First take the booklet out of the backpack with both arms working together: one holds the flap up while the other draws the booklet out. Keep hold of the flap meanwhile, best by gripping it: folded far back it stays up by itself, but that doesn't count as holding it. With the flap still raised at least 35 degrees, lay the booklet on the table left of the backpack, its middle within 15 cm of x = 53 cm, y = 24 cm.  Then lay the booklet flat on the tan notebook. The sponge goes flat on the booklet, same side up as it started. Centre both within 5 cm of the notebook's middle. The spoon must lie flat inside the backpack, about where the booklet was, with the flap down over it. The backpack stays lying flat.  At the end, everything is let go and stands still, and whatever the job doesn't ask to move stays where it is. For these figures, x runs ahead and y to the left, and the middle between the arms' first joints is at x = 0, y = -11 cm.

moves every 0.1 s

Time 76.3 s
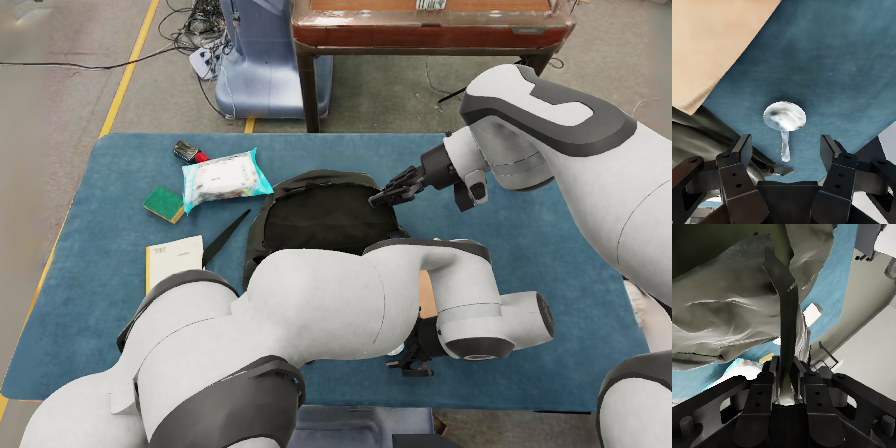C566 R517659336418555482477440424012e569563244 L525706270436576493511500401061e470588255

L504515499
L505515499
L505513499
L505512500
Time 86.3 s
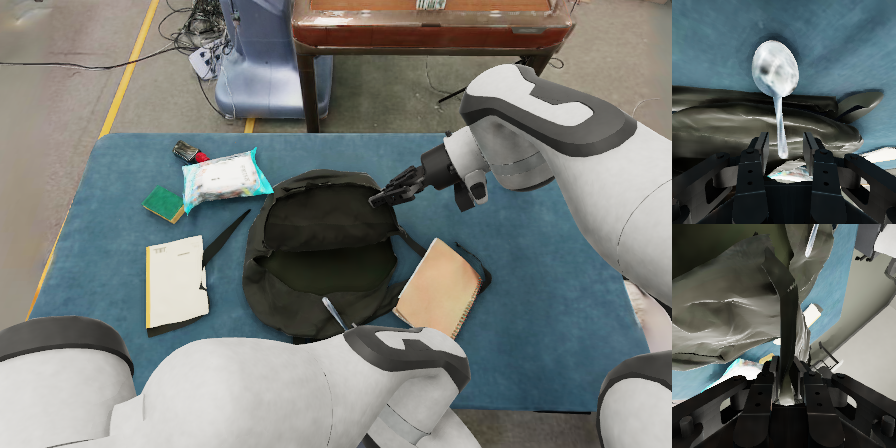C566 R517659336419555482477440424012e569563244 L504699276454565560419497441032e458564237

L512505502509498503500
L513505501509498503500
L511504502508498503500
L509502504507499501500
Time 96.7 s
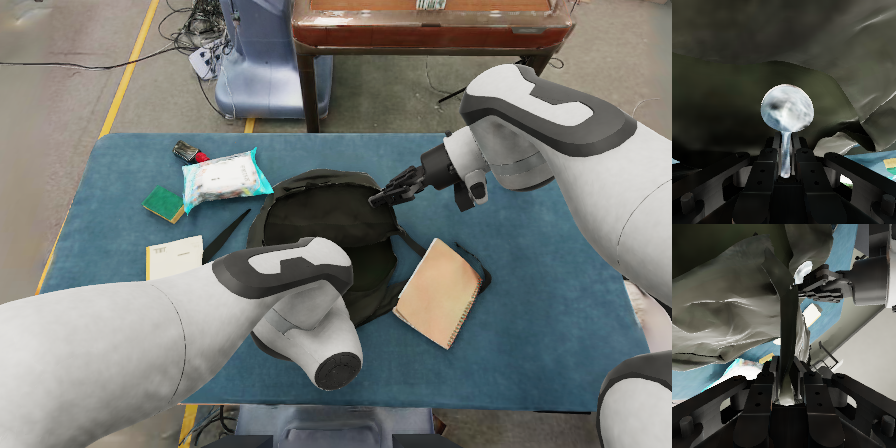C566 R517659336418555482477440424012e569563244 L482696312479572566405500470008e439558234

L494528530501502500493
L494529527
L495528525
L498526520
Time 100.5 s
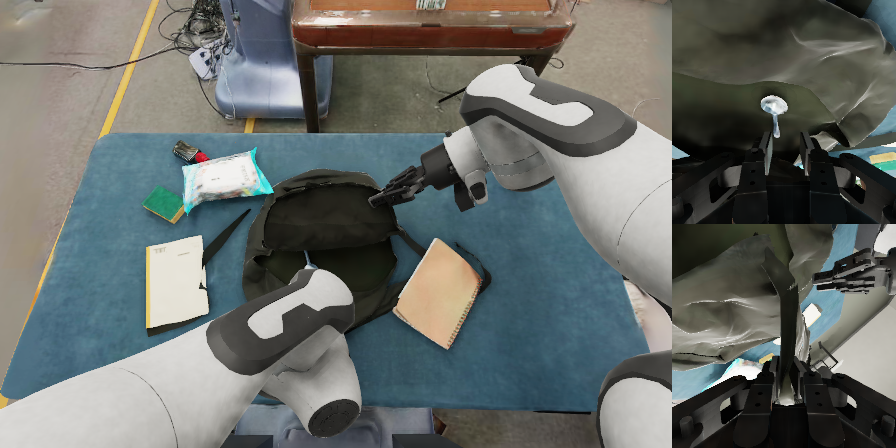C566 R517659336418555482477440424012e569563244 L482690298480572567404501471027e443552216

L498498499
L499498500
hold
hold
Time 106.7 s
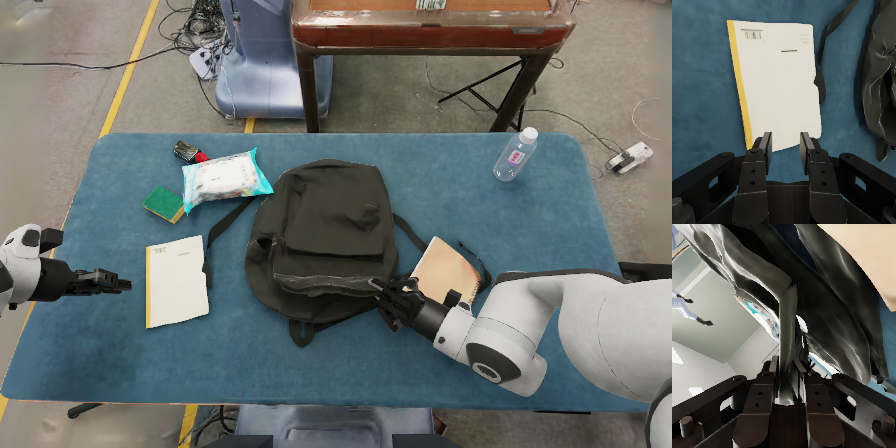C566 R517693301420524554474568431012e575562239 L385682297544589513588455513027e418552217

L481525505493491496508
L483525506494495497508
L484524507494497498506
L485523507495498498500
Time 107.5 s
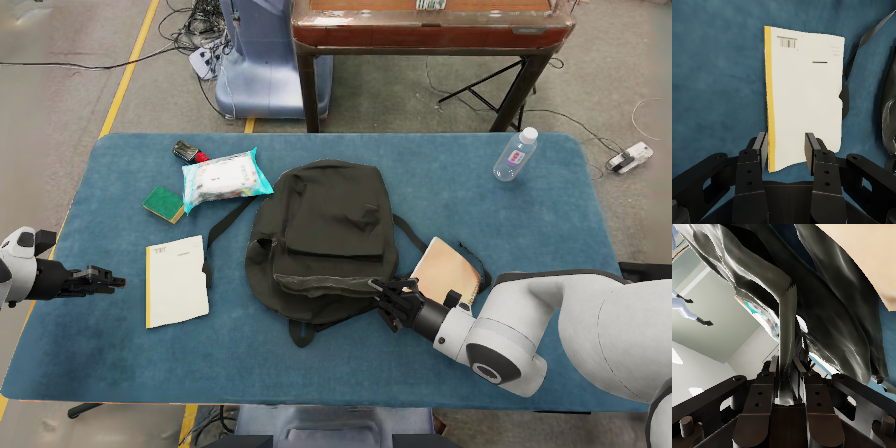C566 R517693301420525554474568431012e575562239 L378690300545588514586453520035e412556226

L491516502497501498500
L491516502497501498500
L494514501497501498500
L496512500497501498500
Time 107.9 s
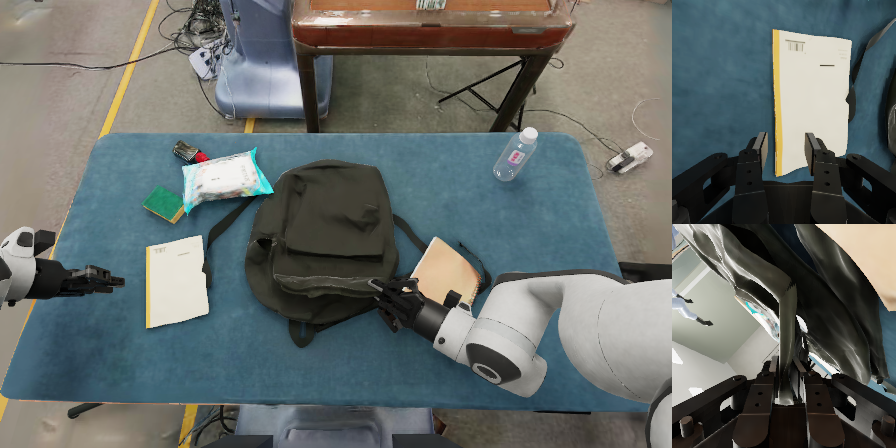C566 R517693301420525554474568431012e575562239 L376692300545589513586454520035e411557228

L498511499497501498500
L499509499497501498500
L499509499498501498500
L499509499498501498500
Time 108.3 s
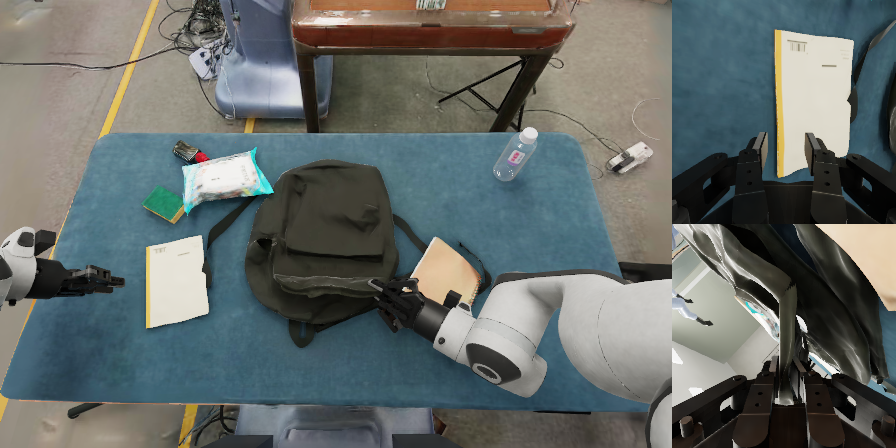C566 R517693301420525554474568431012e575562239 L375693300545589513586454520035e410558229

L499508499
L500506499
L501503500
hold
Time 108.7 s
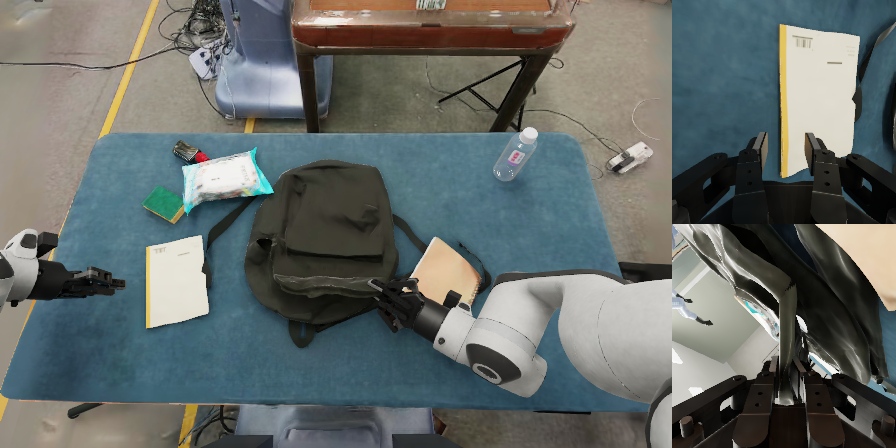C566 R517693301419524554474568431012e575562239 L375695300546588511586453521035e409559231

L502498501
L502497501
L501498500
L501498500
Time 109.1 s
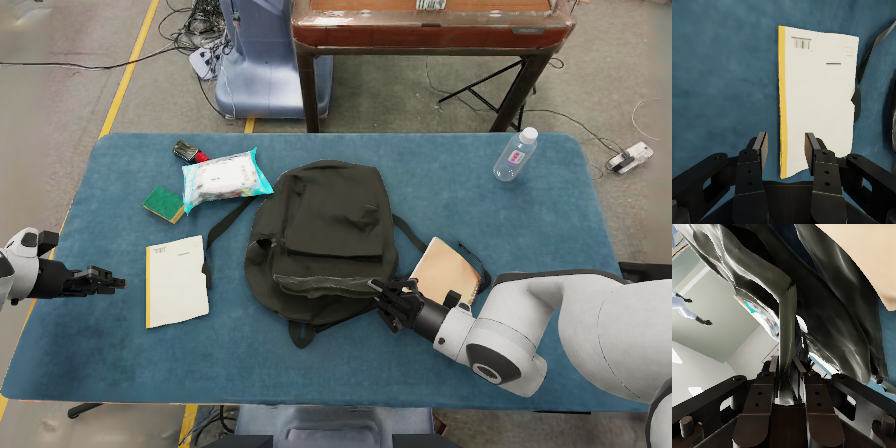C566 R516693300419524554475568431012e575562239 L375695300546588511586452520035e409559232

L501498499
L501498499
L501498499
L501498499
L501498499
L501498499
L501499499
hold
L501500498
L501500498
L501500498
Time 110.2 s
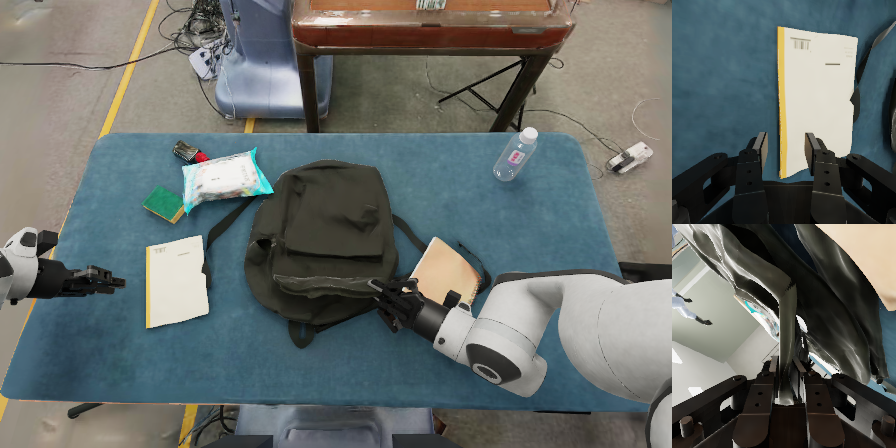C566 R516693300419524554475568431012e575562239 L375694300546588511586452520035e409559231

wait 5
R499500503
R499500505
R499500507
R498500510
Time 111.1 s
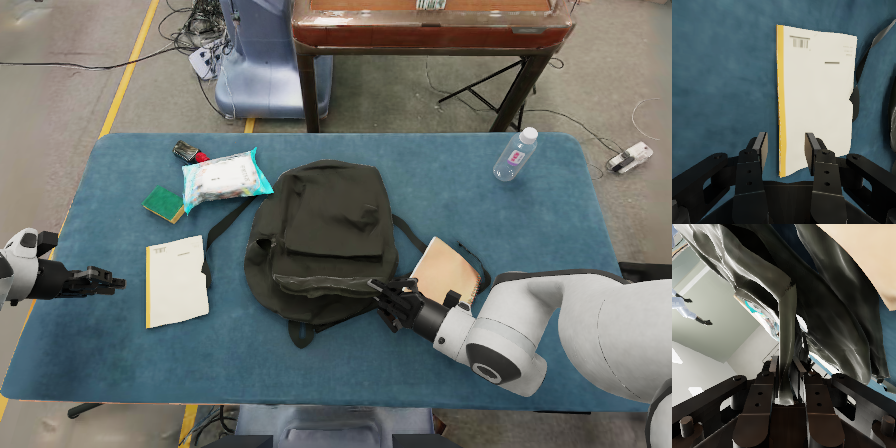C566 R516693301419524554474568431012e575562239 L375694300546588511586452520035e409559231

R499500509
R499501508
R499503506
R499505504
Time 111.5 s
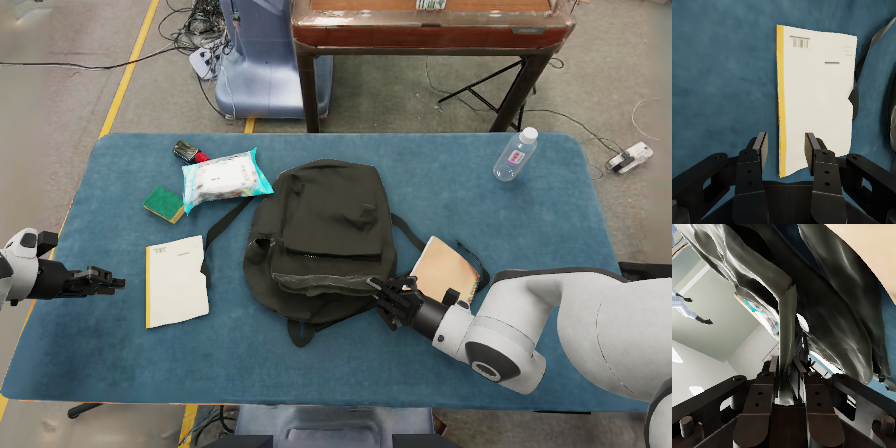C566 R516692301419524553474567431012e575562240 L375694300546588511586452520035e409559231

R497502501507498495514
R495500498514497492513
R494500496519494487517
R495499494521494484508
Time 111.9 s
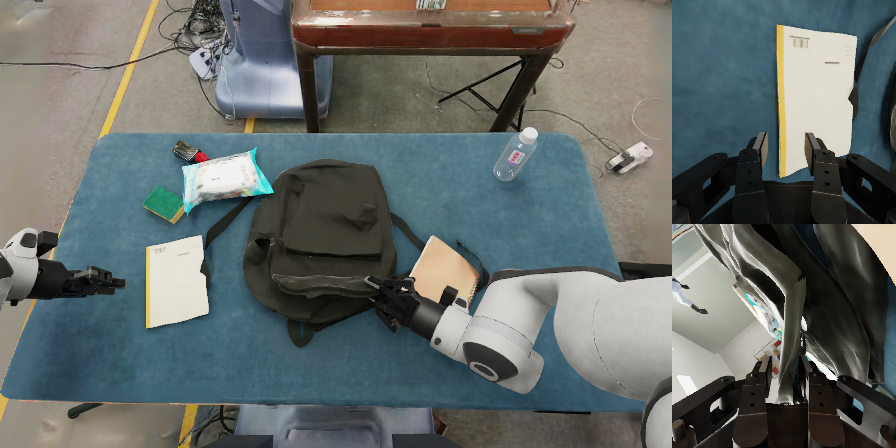C566 R514692300418524552483576438027e574561239 L375694300546588511586452520035e409559231

R497501494520493482507
R498503494518493479505
R499506495516493477509
R499507496515494475505
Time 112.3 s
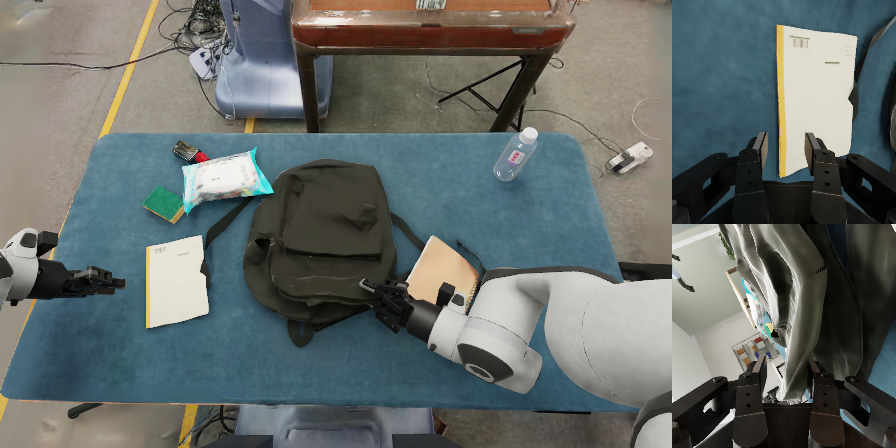C566 R512693299418530549502587451037e570559237 L375694300546588511586452520035e409559231

R499509496514495474508
R499511495514495473500
R501513493512496473507
R504515492510496473500
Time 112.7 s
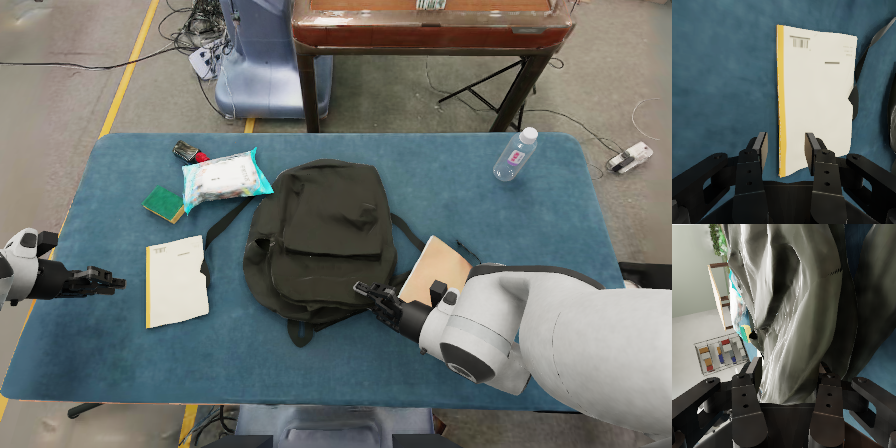C566 R510696297424543549526589462044e563556233 L375694300546588511586452520035e409559231

R511516489506497476500
R518516487503498478500
R527507484501500485500
R531499482501501490500
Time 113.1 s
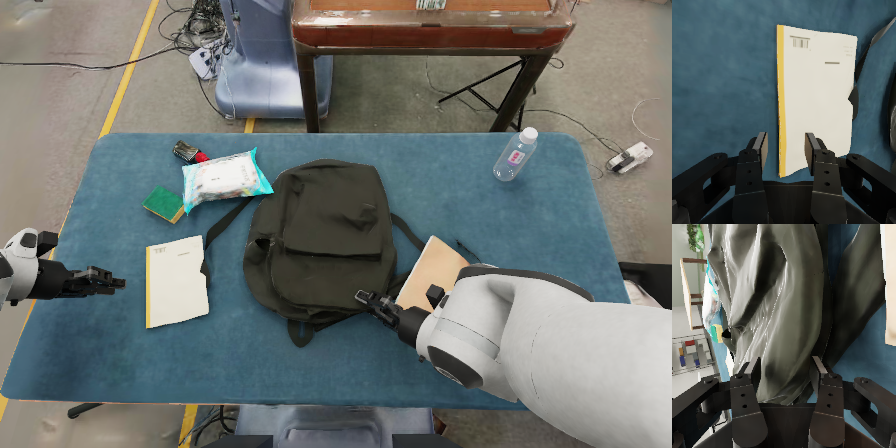C566 R513699293431555547543584465045e558554229 L375694300546588511586452520035e409559231

R526496485501501494500
R526478487501501496500
R525460489501502498500
R520463493
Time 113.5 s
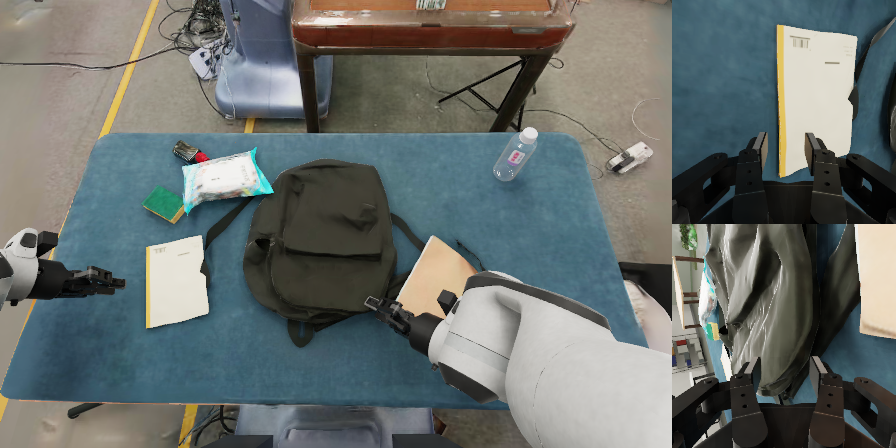C566 R519695290432557546546582465045e553551219 L375694300546588511586452520035e409559231

R515471494503502498500
R510483494502502499500
R504493494
R501498495
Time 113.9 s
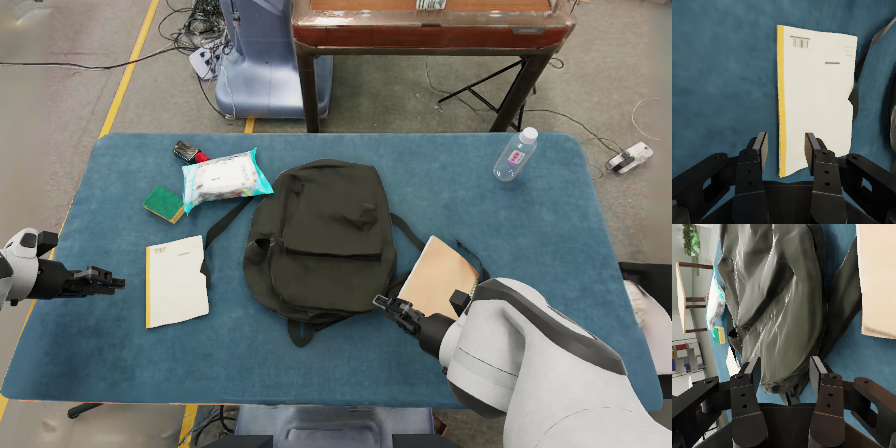C566 R522689289434558549546582466045e546549207 L375694300546588511586452520035e409559231

R500500497
hold
hold
hold
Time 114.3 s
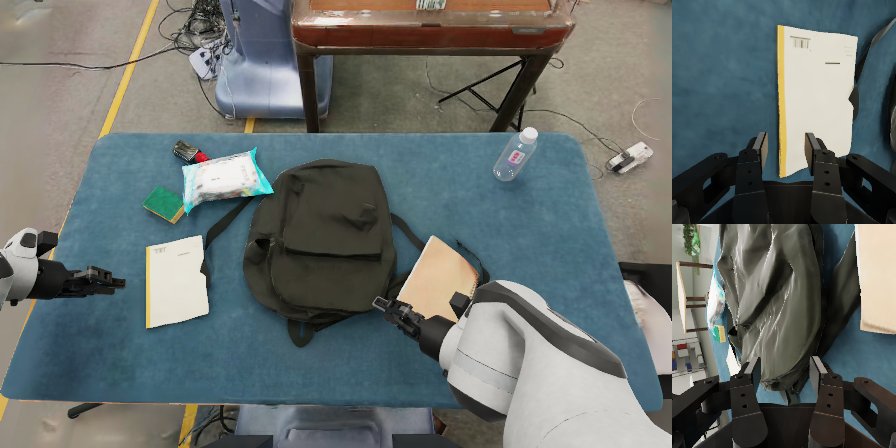C566 R522689288434557548546582466045e546549207 L375694300546588511586452520035e409559231

hold
R494494502496499493500
R488489504491498486500
R482483506488497479500
R478477509487496476500
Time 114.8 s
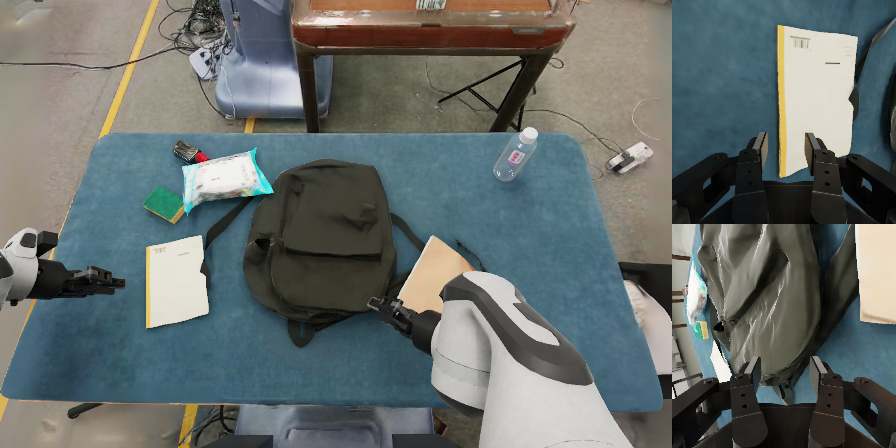C566 R518688288439569539555572459045e542550200 L375694300546588511586452520035e409559231

R478473511488497475500
R480474511488498475500
R477479511487500477500
R473483512486501479500
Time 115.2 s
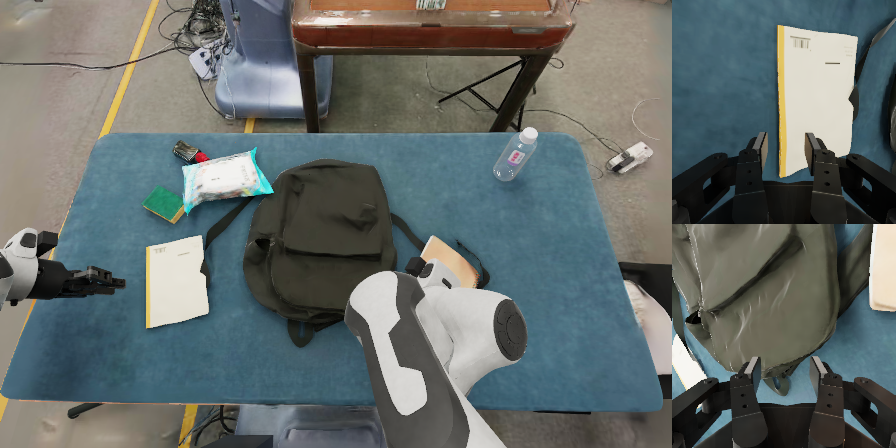C566 R511681289457587524573549452045e536552188 L375694300546588511586452520035e409559231

R465489514484503483500
R459494516483504486500
R465497516486504492500
R461500517485505495500
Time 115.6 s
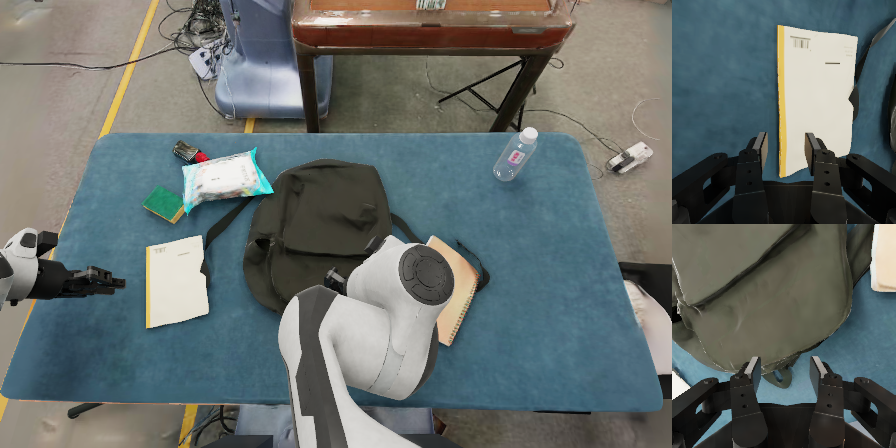C566 R501678291474596510579527444045e533552190 L375694300546588511586452520035e409559231

R458501518483505497500
R457502518483505498500
R450501519483506500500
R445500519484507502500
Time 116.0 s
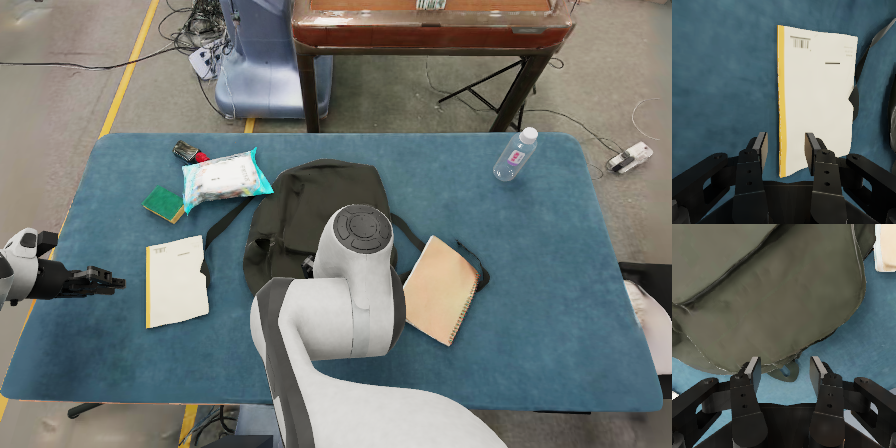C566 R494679293484599499578512438045e534552201 L375694300546588511586452520035e409559231

R445499518485507504500
R440498517486509507500
R437499516486511509500e551522592
R438502513486512509500
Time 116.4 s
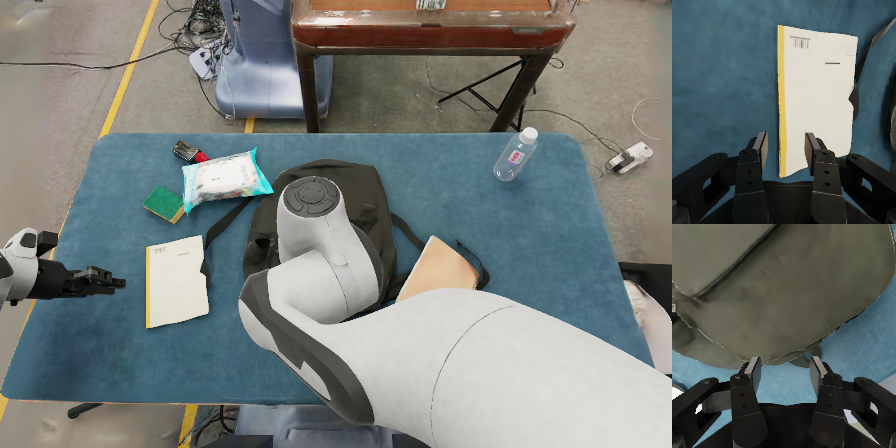C566 R480680297486598489571502430045e548553225 L375694300546588511586452520035e409559231

R438506511488513507505
R439508510490514506505
R440509510492515505500
R455507509494511504500
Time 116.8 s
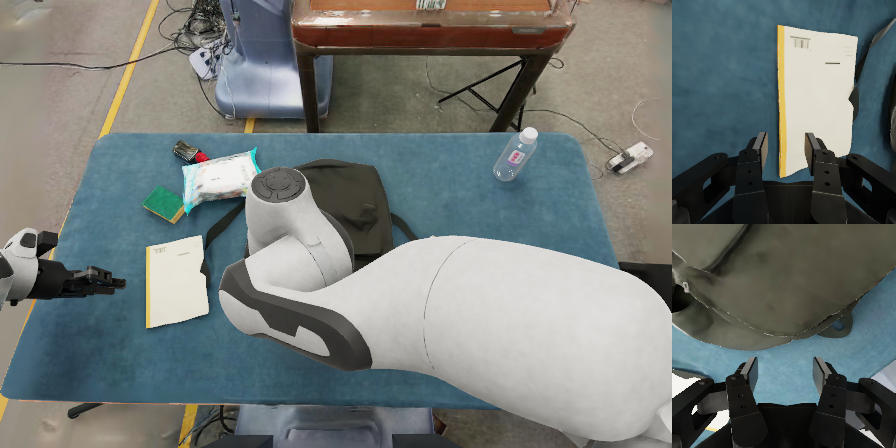C566 R466682297482597484562499422050e551558238 L375694300546588511586452520035e409559231

R456508511496511505500
R454510512498513505500
R448511514499516505500
R454510512499513505500
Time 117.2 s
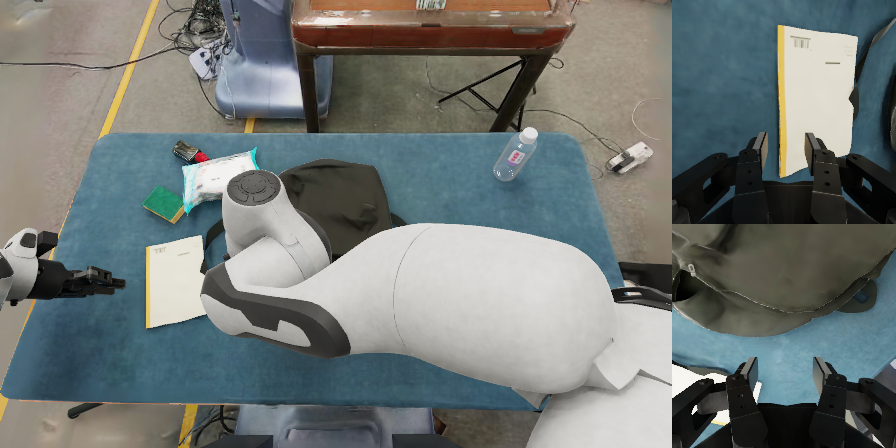C566 R454684298479597485551497414050e547563245 L375694300546588511586452520035e409559231

R452512511499514505505
R450513513500515505505
R446515515500517505500
R455513513500513505500
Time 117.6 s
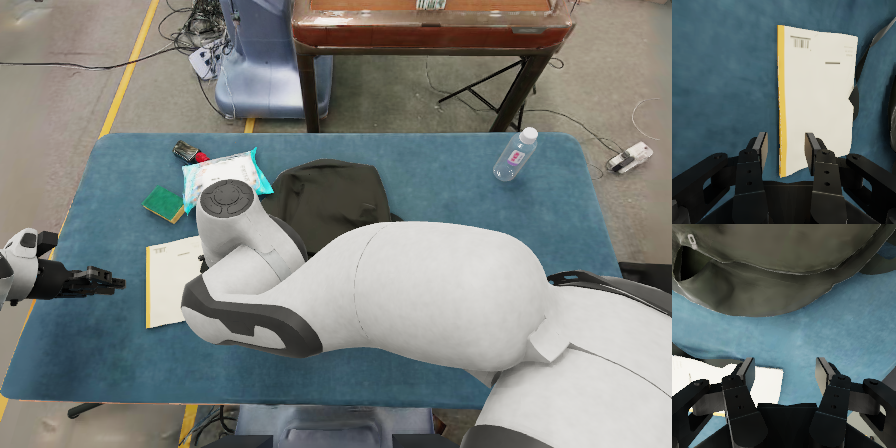C566 R442686299476596489538499407055e541566248 L375694300546588511586452520035e409559231

R454516512499511505500
R453519513500511505500
R451522515500511505500
R449528514500509505500 L505509502
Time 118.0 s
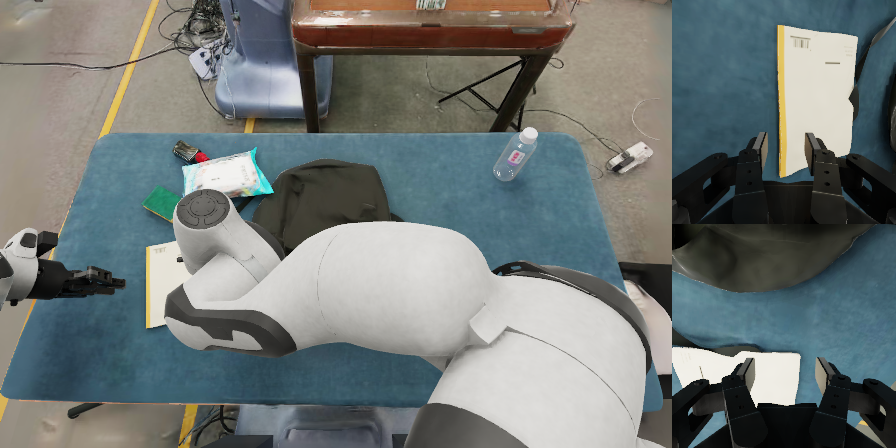C566 R431690299474596492528500404055e534571252 L375694300546588511586453520035e409559231

R448532513499506504500 L511518504
R454532513499504504500 L513522505
R459536513499503504500 L516527505
R465537514499502504500 L515527505
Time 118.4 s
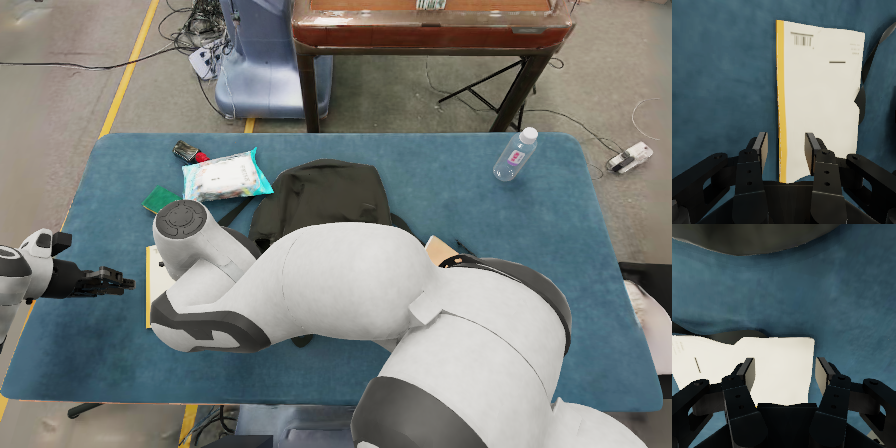C566 R421697300473596492525499403055e526578256 L378700301546588510586453521035e409561234

R471534514500502503500 L513524505
R478532513500502503500e480530513 L510520504
R483529512500502503500 L507516503
R487526511500501503500 L505513503
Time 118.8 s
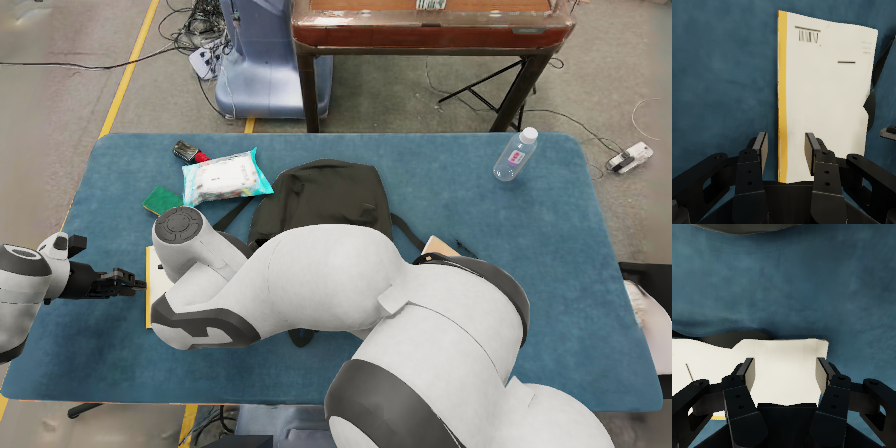C566 R417704300473596492525499403055e522584258 L381705302546588509586453522035e408563237

R489522510500501503500 L504511503
R490517510500501503500 L504508503
R491516509501501504500 L504507503
R491516509501501504500 L503507503
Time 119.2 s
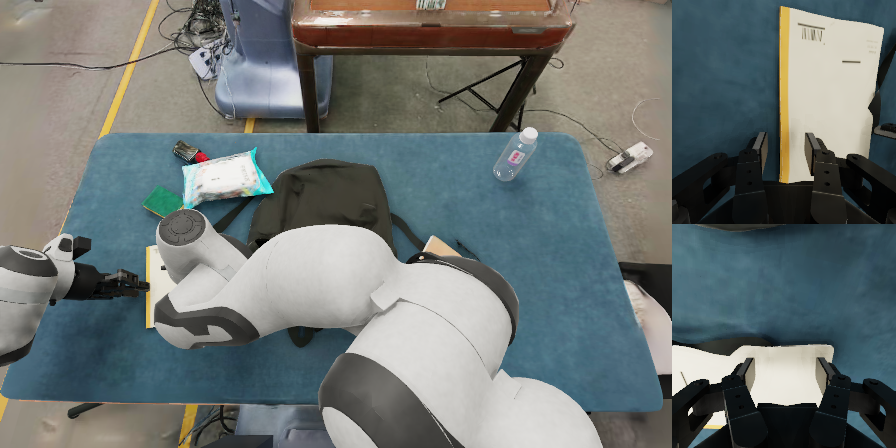C566 R417708301472596492524499403055e521586259 L382708302546588509586453522035e407564239

R491517508501501503500 L503508503
R492518508 L503508503
R492517508 L503509503
R491515508501500503500 L503507503
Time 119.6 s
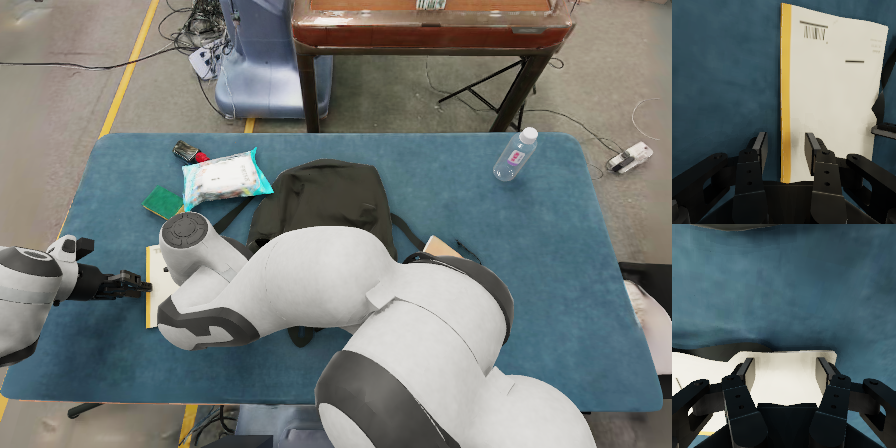C566 R417710301473596492524499403055e520588260 L382709302546588509586453522035e407564240

R491512508501500503500 L502505503
R492510509500500503500 L502504503
R492509509500501503500 L502504503
R492509508500501503500 L502504503
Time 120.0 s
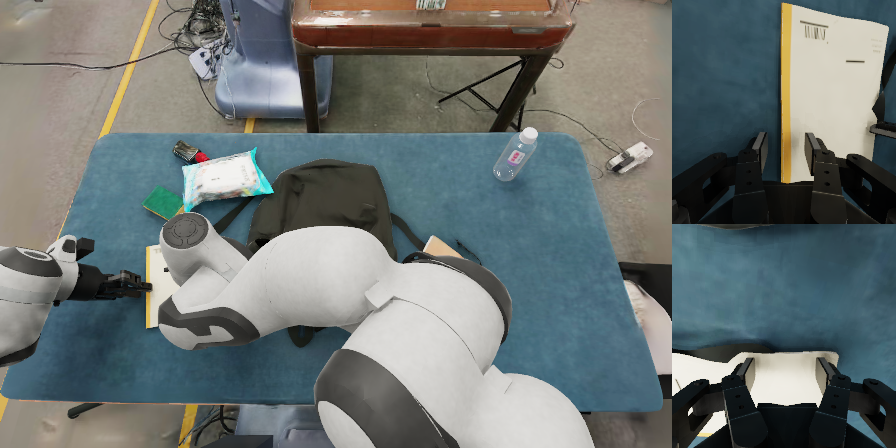C566 R416710301472596492524499403055e520588260 L382709302546588509586453522035e407564240

R492509508 L502504503
R493509507 L502504503
R495508505 L502504503
R496506503 L502504502
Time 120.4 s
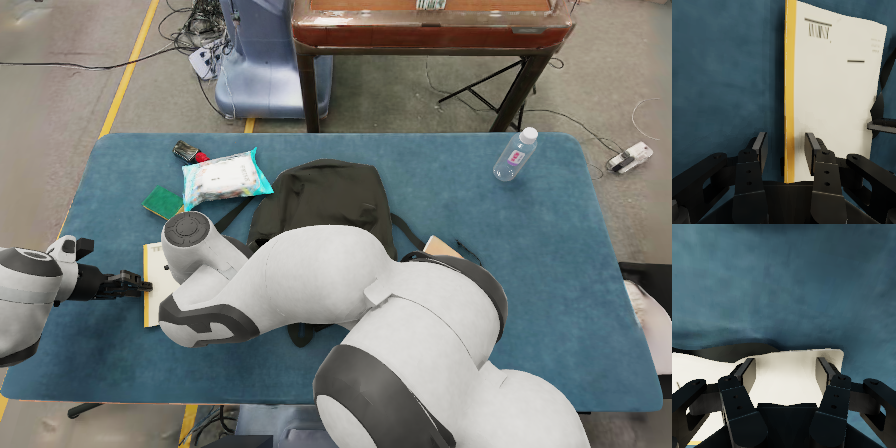C566 R415711302471595492523499403055e520589261 L382709302546588510586453521035e407564240

R497506503 L502504501
R497506502 L502504501
R497506502 L502504501
R497506502 L503503501500500501500
R497506502 L503501502
R497506502 L504500502500499501500
R497506502 L504498503
R497506502 L505497503500498502500
R497506502 L505495504500498502500
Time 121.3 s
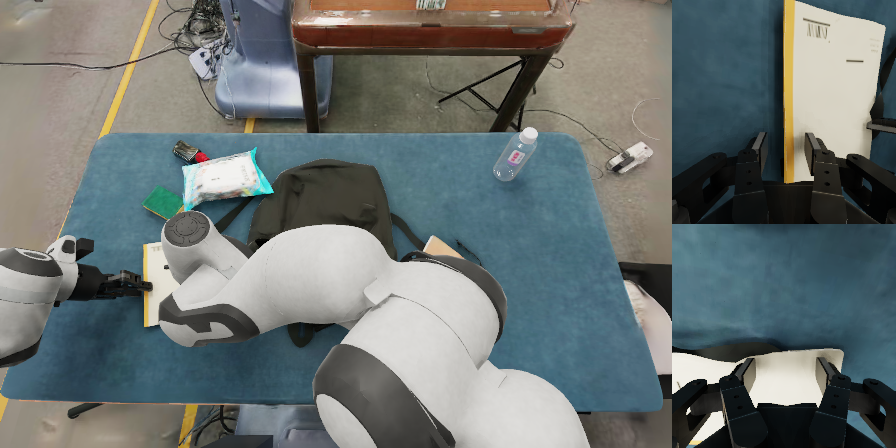C566 R415711302471595492523499403055e519590261 L382709302546588511586453521035e407564240

R498506502 L508495504
R498506502 L511495504
R498506502 L515495504500498499500
R498506502 L516495503500498497500
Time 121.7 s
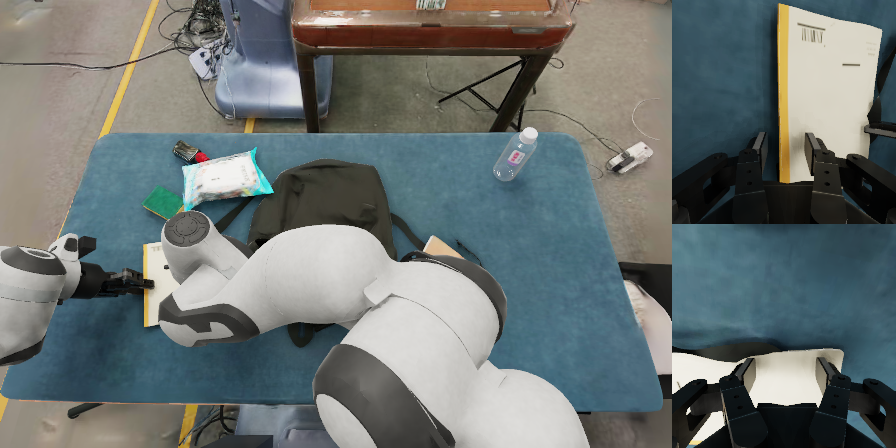C566 R415711303471595492523499403055e519590261 L383709304545588512586453521035e407564240

R498506502 L517495503500498495500
R498506502 L517494502501498492500
R498506502 L515493500502499488500
R498506502 L512493499503500484500
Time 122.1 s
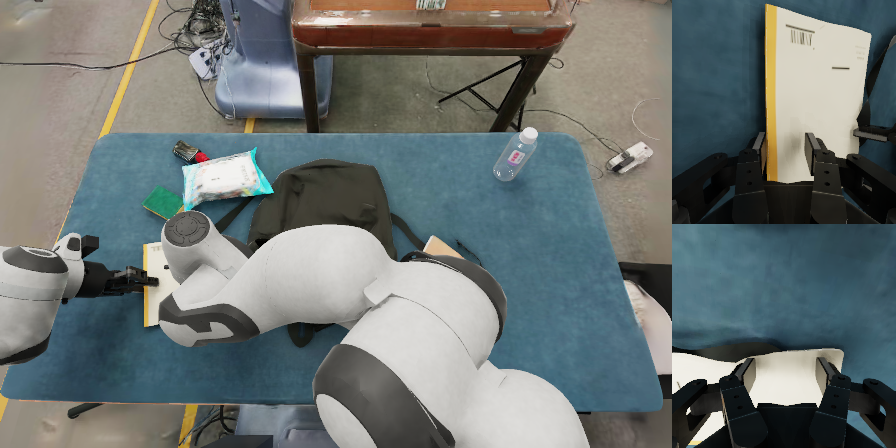C566 R415711303471595493523499403055e519590261 L386709305549586514583449522035e407565240

R498506502 L512492499504501480500
R498506501 L512493500505501477500
R498506501 L510493501506501476500
R498506501 L509494503506501476500
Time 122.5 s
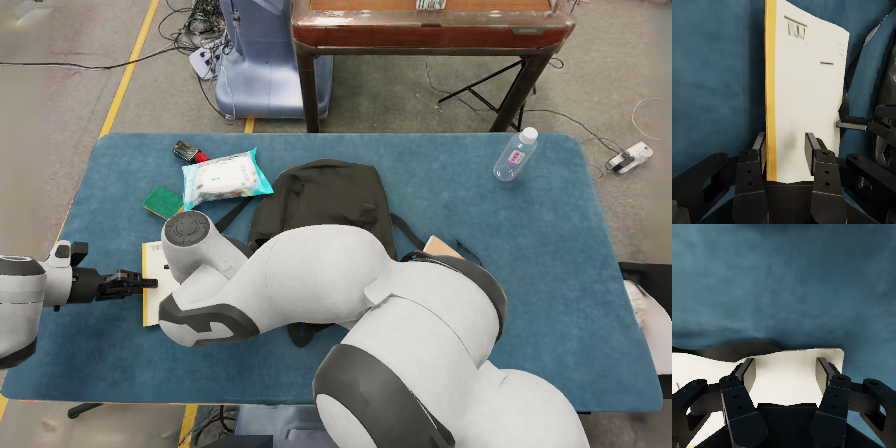C566 R415711303471595493523499403055e519590261 L387708303564575518572433520035e401568241

R498506501 L507493504506501477500
R498506501 L505493505506501477500
R498506501 L502491505506502481500
R498506501 L500489504505502485500
